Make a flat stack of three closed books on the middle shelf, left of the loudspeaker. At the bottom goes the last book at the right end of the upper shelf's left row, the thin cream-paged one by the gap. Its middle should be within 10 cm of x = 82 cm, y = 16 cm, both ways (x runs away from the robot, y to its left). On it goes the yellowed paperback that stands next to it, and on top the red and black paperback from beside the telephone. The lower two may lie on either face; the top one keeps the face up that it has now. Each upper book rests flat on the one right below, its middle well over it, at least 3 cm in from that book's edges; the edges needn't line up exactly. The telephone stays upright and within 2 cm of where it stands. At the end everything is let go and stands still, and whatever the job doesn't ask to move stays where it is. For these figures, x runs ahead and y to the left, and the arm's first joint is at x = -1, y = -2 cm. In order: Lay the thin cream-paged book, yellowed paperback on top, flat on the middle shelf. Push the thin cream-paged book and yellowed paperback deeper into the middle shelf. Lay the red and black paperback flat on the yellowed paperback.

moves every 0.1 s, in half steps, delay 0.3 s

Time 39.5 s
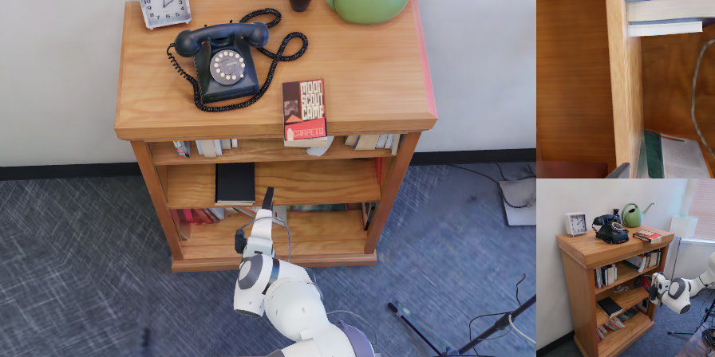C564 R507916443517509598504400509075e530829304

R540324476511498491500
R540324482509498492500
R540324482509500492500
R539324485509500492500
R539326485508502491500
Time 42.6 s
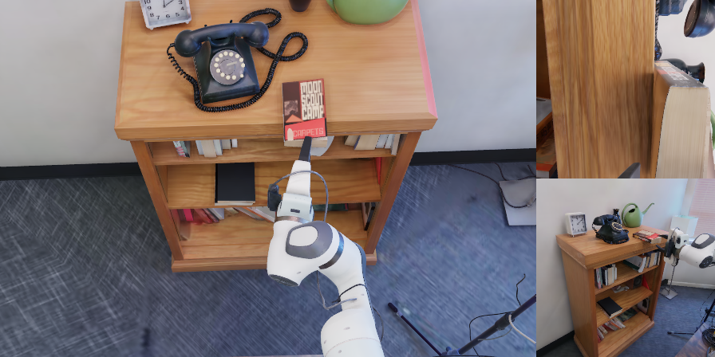C564 R529854447519501598500400501061e544833278

R491508526
R491508521
R492508518
R495506512
R495504507498498501460
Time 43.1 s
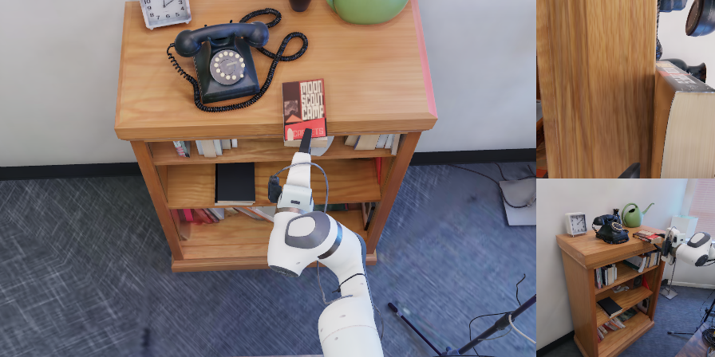C564 R529854451518500598499400500061e543831283

R498500501500498500460
R502498499500500500460
R502500496500500500472
R502504496500500500473
R502504496500500500473
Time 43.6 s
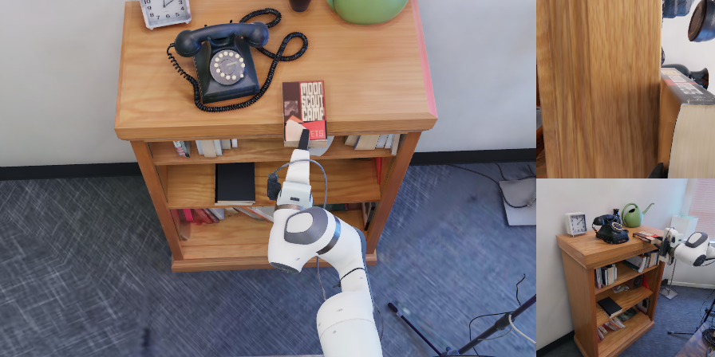C564 R528855453517500599500400500028e542831285

R502482496
R502460496
R502460496
R505462496
R507470496
R506476495
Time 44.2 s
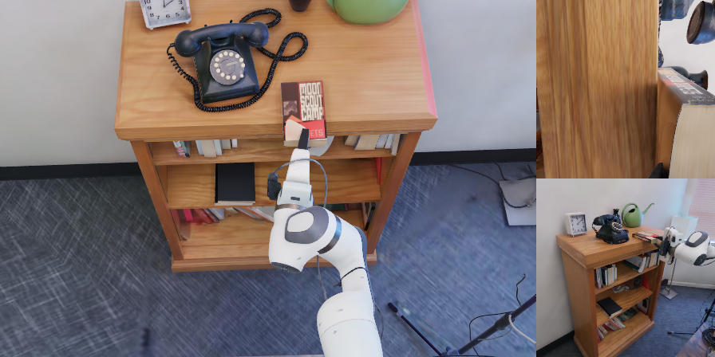C564 R527854453516500599500400500028e542831285

R505480496
R500486494
R498490494
R498496494
R499498496
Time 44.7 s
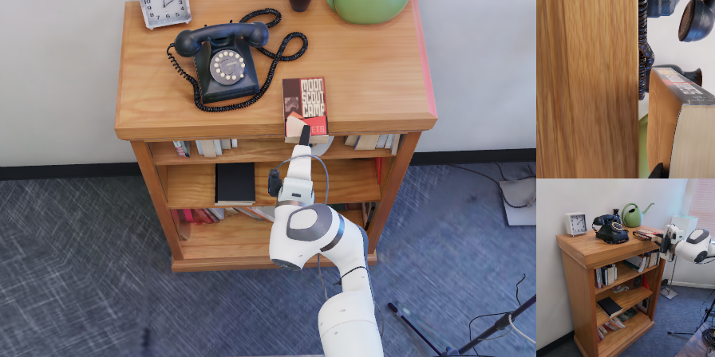C564 R528850453517500599500400500028e542831285

R502500496
R502500496
R502500496
R500500494
R502500496
R500502497
R500504497
R500504497
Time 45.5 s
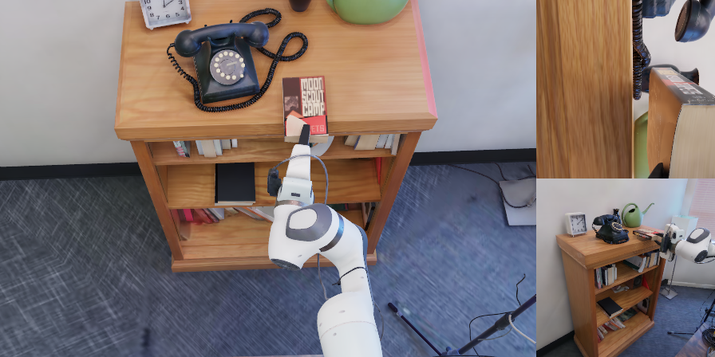C564 R528849453517500599500400500028e542831285

R500504497
hold
hold
hold
hold
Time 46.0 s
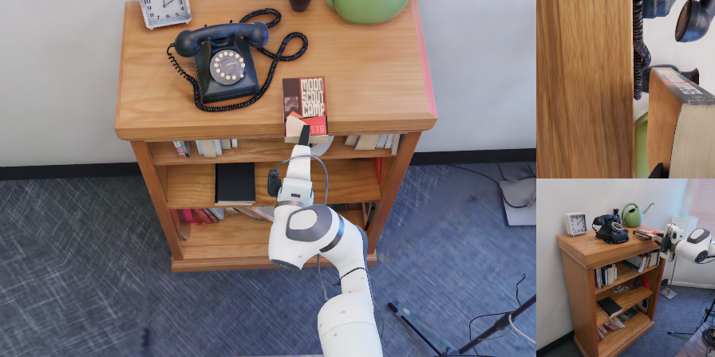C564 R528850452517500599500400500028e542831284

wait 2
R495492454
R490484408
R485476366
R483472336
R485478329
R486488333
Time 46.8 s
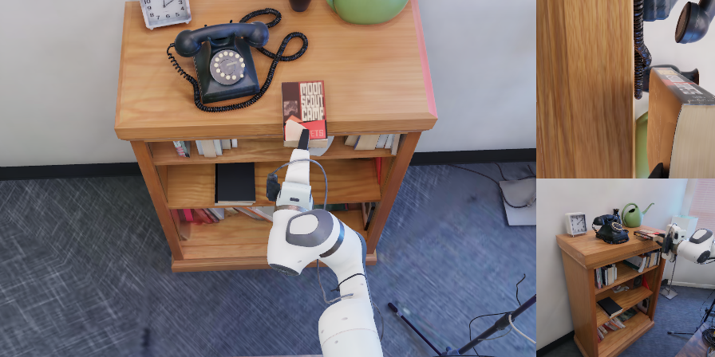C564 R527849448517501599500400501028e543833279

R483530375498500501490
R480566415
R473610463494502502490
R468638496493502504490
R463648516494502505490
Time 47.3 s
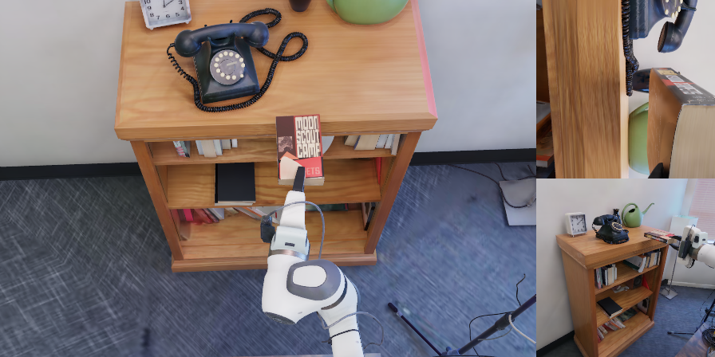C564 R523848419516500599499400500028e543844253

R456646525
R452644533497498505490
R450642540497498505490
R447642548497498505490
R445642555497498505490
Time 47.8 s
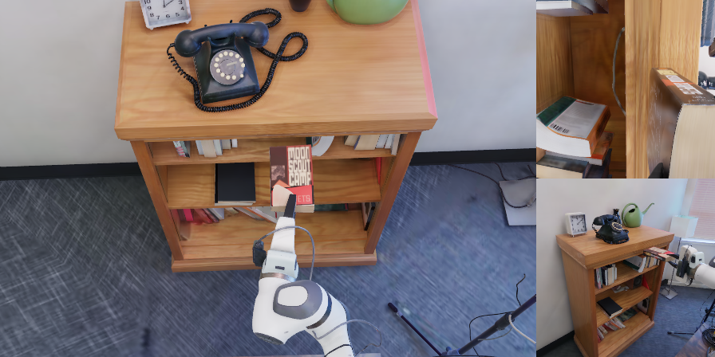C564 R518873416518505598500400505028e544846251

R439642561495496507490e444414662
R434644567494496505490e424418679
R431646570495496504490
R428646573497494505490
R423648576497494505490
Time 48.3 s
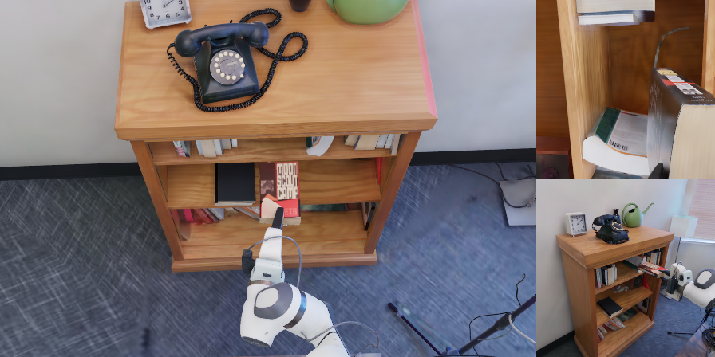C564 R511900420518509598502400509028e543837268

R422652578497492505490
R422654578498494507490
R422658575501494507490
R424662571504496507490
R425666567507496508490
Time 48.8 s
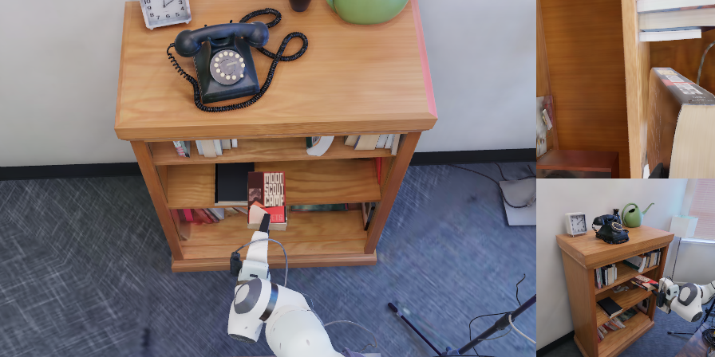C564 R501927428518513597504401513028e526829300

R430670563508498509490
R434672562509500511490
R442668571509502511490
R447662580511506509490
R456652599513506510490
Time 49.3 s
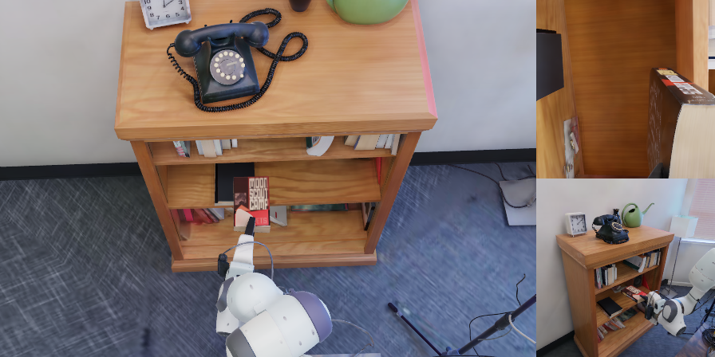C564 R491953437516511598506401510028e505838329

R460642610515508508490
R467636618516508507490
R471632620516508507490e457670606
R481614613512508508490e476650589
R489596607509506508490
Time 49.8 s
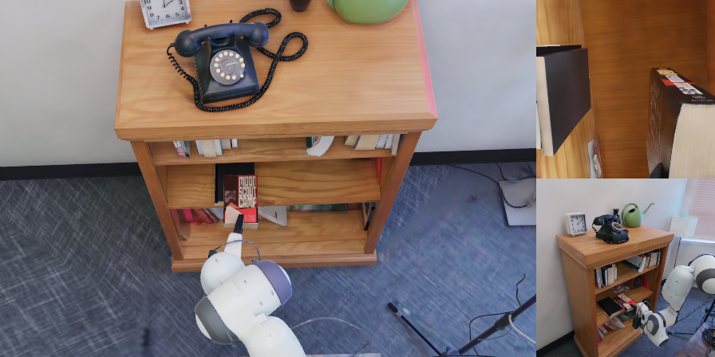C564 R483974450518506598508400505028e490857350

R497566574505504506490
R498544544
R497532518
R494526505
R496526501
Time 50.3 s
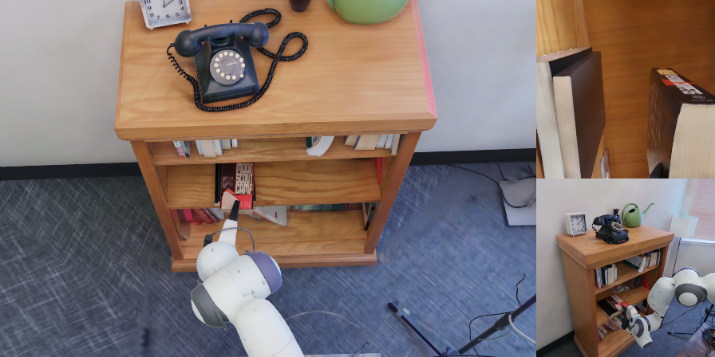C564 R480989469522500598511401497028e485877362

R497526500
R498524501
R500520503
R500514503
R500506503
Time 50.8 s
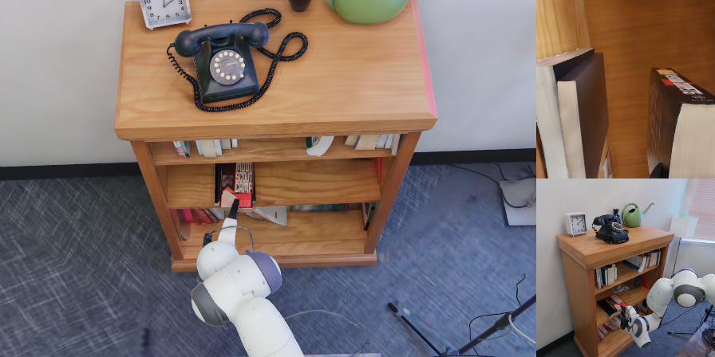C564 R479990470521501598512401498028e485879363

hold
R497496503
R498496501
R499496498
hold
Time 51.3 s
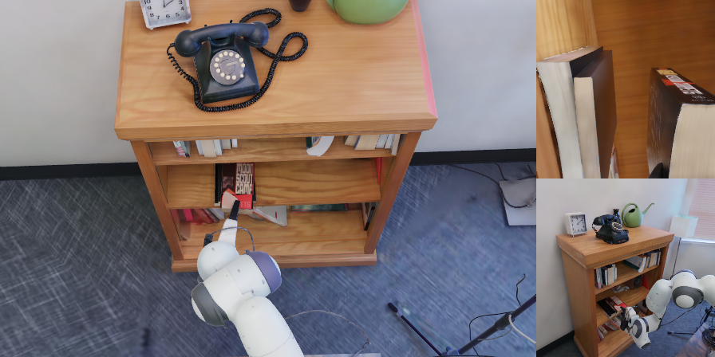C564 R479993470521501598511401498028e485881364

hold
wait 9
R503514510500496500490
R504528520498492501490
R504532523497494500490
R507542526497494500490
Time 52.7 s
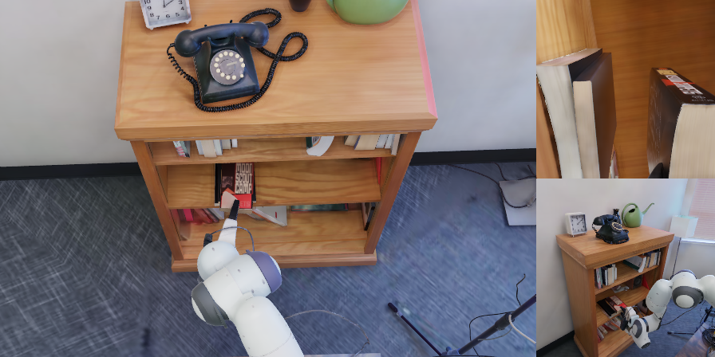C564 R479993470520501598512401498028e486881365

R504544529497494500490
R499544530500494500490
R498542531500494500490
R498534528
R497534524
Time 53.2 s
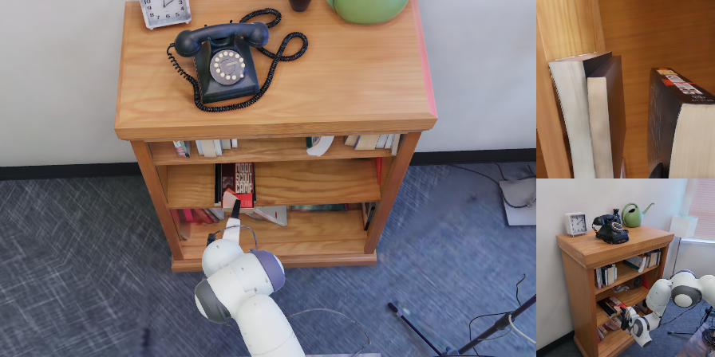C564 R480996472516503599513401501028e487883366

R497532521
R497534518
R496534517
R497530515
R497524515
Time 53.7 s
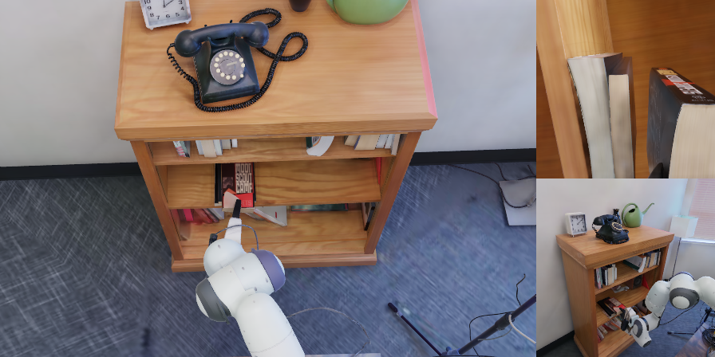C564 R480999474514503599513401501028e487886368

R497520515
R497516515
R497514515
R498514513
R498512510
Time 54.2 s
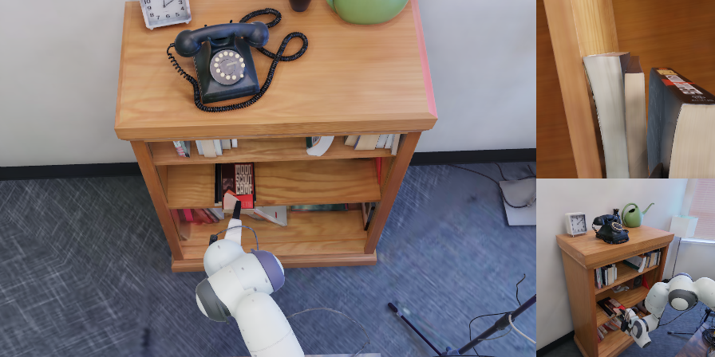C564 R480999474514503599513401501028e487889368

R497506505
R496502501
R496498498
R496496495
R499498496
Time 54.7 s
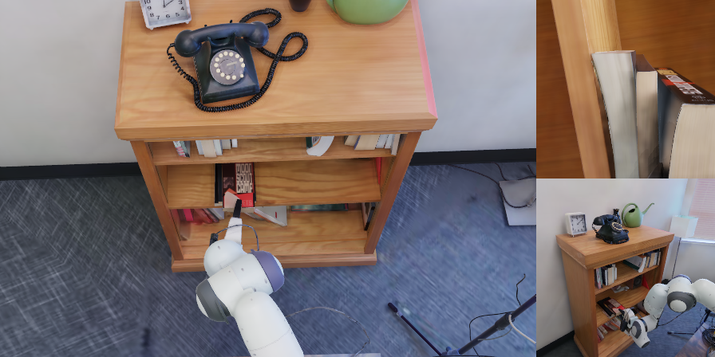C564 R480999476514502599513401501028e487892369

R502498496
R503498497
R503498497
R503498497
R503498497
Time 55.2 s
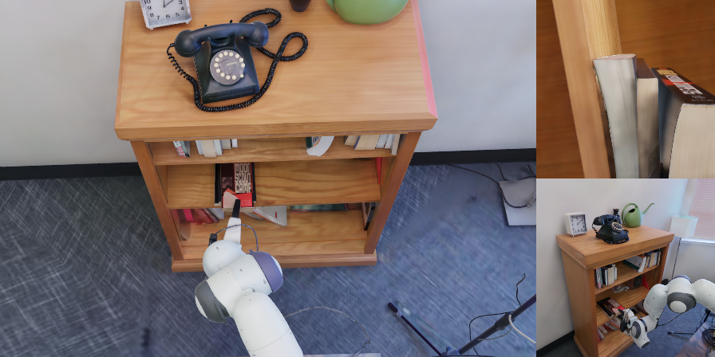C564 R480999476514503599513401501028e486892368

R503498497
R502498496
R502498496
R502496496
R502496496
R502496496
R502496496
R502496499
R502496499
R502496499500502500533
R502496499500502500533
R502498499500502500526
R502502499499502498506
R502506496
R502508496
R500506497
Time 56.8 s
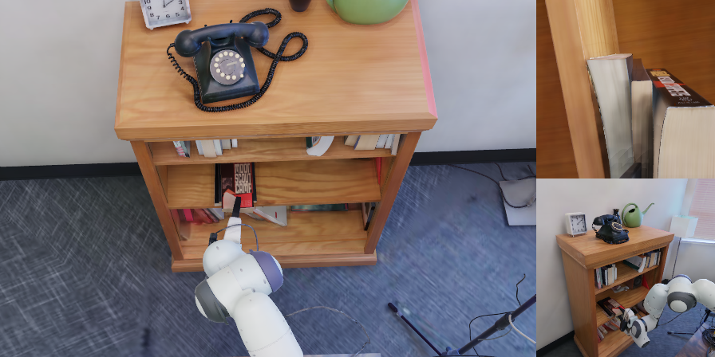C564 R480999476514502599513401500060e486891368

R495504473
R491502450
R487496427
R485488412
R487474411500498497525
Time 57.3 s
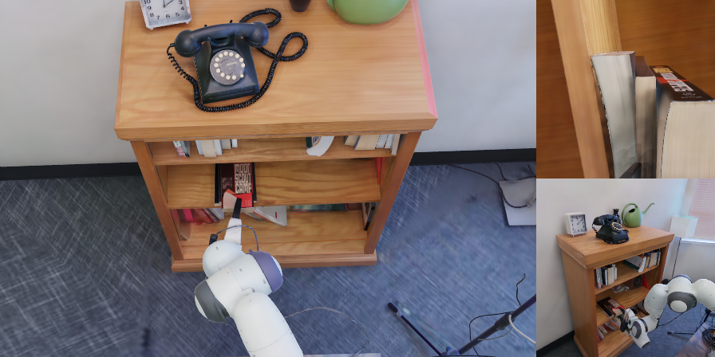C564 R480999473515504599513401502060e485890367

R489464420500498497525
R494458434502498496512
R497458447
R498462457502500496500
R498468464
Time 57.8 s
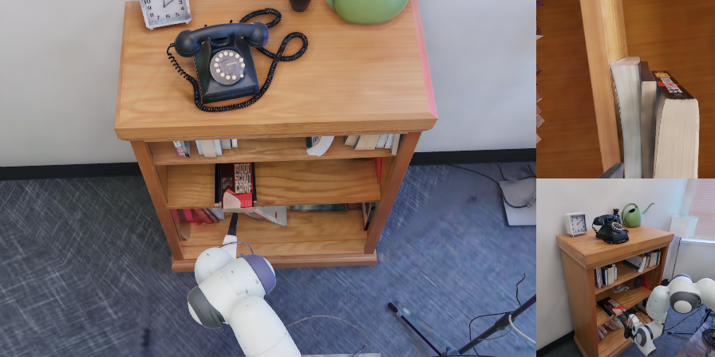C564 R477999460514504599509400503084e482886364

R498474473
R496476477
R497478481502500496500
R496480483
R494480484
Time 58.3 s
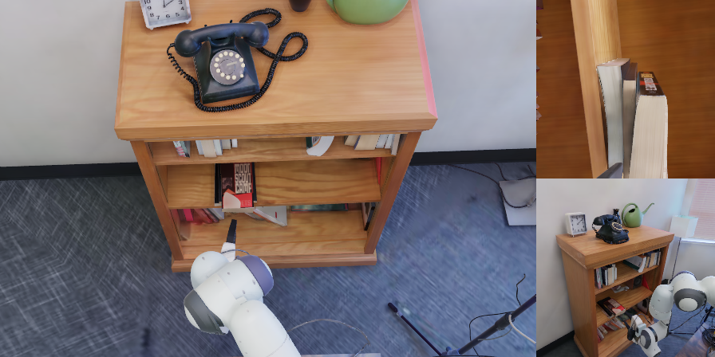C564 R477999452514504599508400503084e481880361

R493482485
R494484490
R495486494
R496488498
R496488501
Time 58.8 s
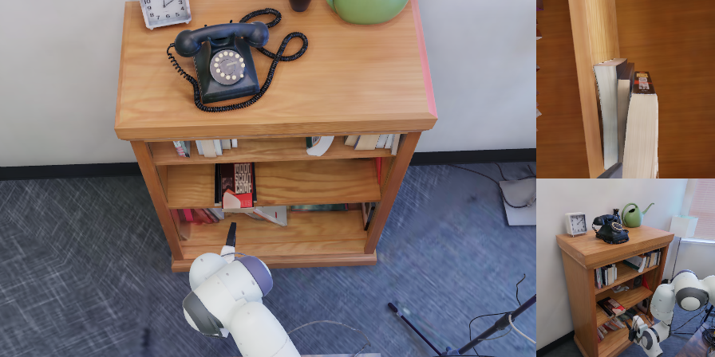C564 R477997449514504599507400503084e480878359

R496488501
R496492501
R497494500
hold
hold
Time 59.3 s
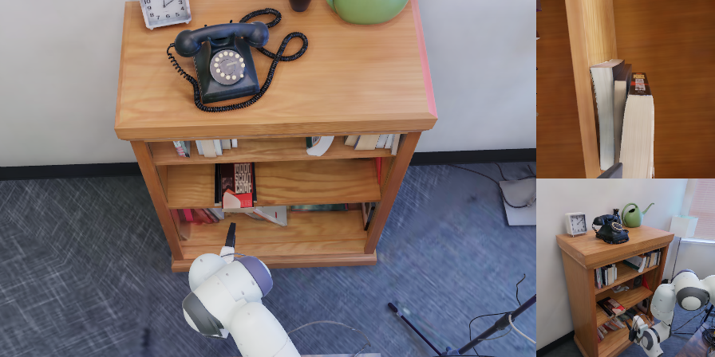C564 R476996449514503599507400502084e480877359

hold
hold
hold
hold
hold
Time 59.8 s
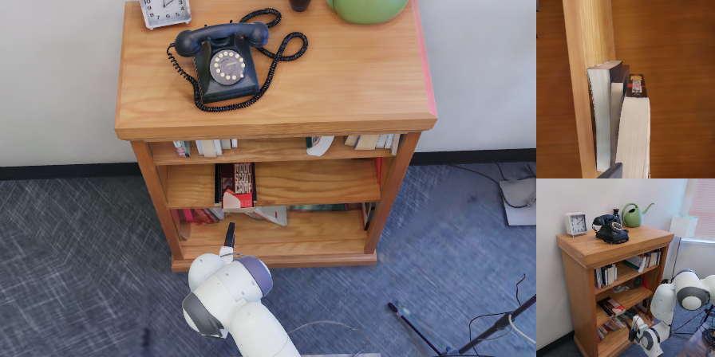C564 R476995448514503599506400502084e480877359

hold
hold
hold
hold
hold
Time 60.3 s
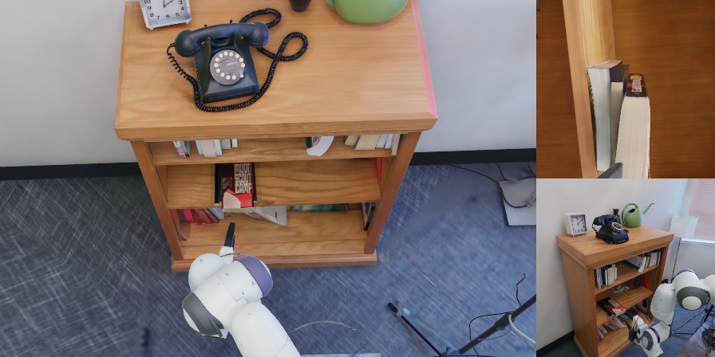C564 R476995448514503599506400502084e480876359

hold
hold
hold
hold
hold
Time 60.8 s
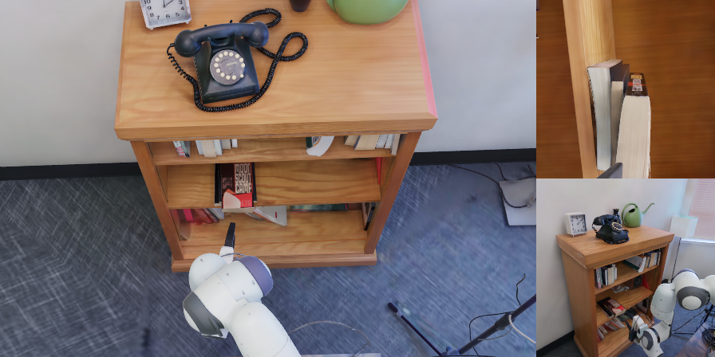C564 R476995448514503599506400502084e480876359

done
